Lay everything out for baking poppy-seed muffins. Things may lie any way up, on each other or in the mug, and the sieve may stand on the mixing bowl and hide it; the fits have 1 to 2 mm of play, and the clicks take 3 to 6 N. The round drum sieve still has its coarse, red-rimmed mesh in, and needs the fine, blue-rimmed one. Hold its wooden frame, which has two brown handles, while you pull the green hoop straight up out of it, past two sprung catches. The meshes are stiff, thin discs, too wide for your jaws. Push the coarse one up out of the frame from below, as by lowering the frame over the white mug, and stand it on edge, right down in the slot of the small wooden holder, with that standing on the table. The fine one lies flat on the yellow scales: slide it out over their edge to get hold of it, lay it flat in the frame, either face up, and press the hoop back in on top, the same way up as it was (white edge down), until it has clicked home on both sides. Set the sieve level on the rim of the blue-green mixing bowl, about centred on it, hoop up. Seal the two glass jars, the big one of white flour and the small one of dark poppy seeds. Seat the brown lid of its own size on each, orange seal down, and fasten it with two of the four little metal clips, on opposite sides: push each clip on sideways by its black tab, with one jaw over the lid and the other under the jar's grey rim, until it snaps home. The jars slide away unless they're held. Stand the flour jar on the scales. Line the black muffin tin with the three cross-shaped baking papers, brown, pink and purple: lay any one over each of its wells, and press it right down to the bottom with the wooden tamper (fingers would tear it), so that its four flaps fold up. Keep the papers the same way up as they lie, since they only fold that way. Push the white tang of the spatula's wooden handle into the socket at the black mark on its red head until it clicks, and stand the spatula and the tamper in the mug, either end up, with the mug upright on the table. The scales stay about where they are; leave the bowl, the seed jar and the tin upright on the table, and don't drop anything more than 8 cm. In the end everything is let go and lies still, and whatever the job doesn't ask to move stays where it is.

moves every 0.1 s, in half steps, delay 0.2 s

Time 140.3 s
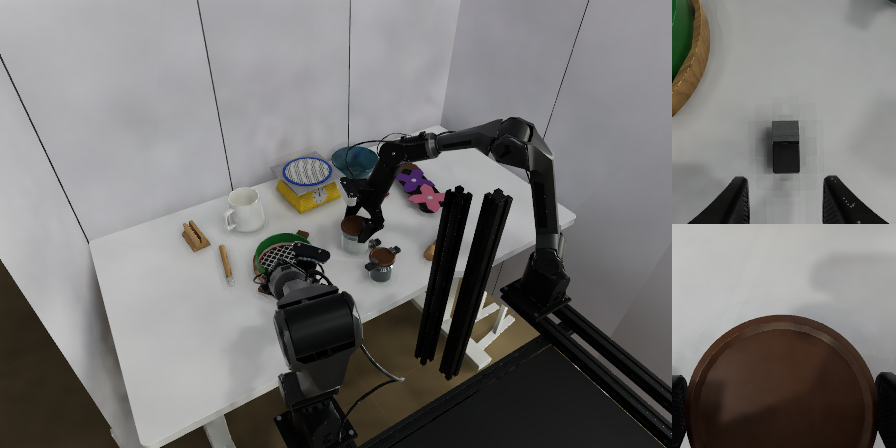C541 R513699468461591486467500594086 L490699414523582553592499462031

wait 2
R507480504
R514462508
R517448511
R519444512
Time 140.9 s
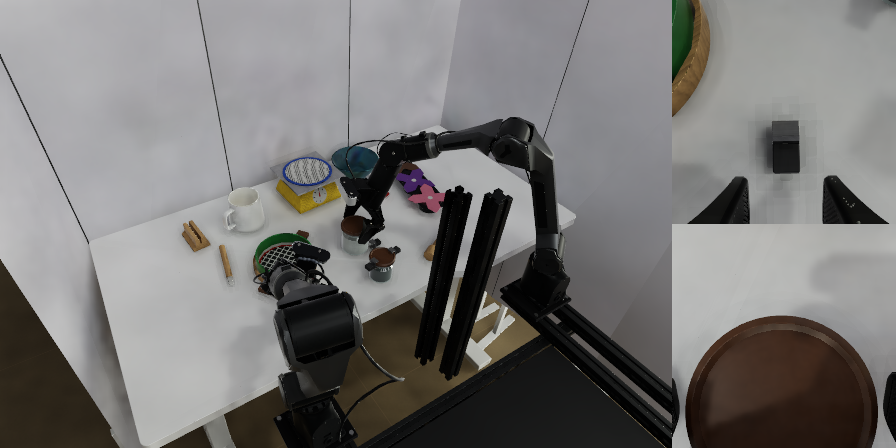C541 R513698468460591485466500594092 L490699414523582553592499462031

R525432513501498503495
R532420513500492504495
R547442515496482510493
R561470515493474515493
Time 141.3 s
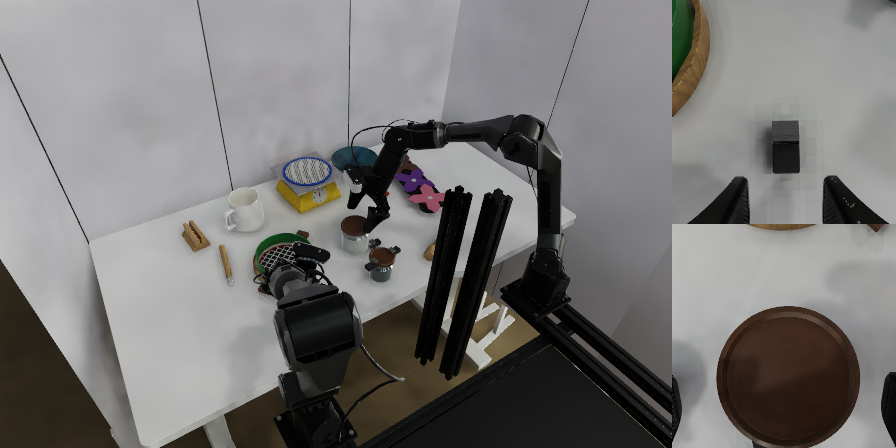C541 R516688468460590484465501594089 L490699414523582553592499462031

R565516512492470516493
R562546510490472515493
R548550506493476512493
R531548507496484510493
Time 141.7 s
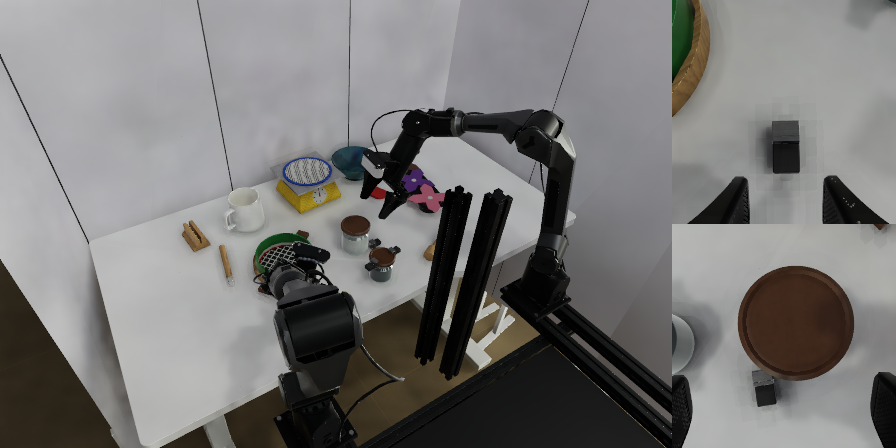C541 R527685471456586473451502587077 L490699414523582553592499462031

R517544506499490509493
R510544506499496506493
R508542505498498503493
R507540504497498501493
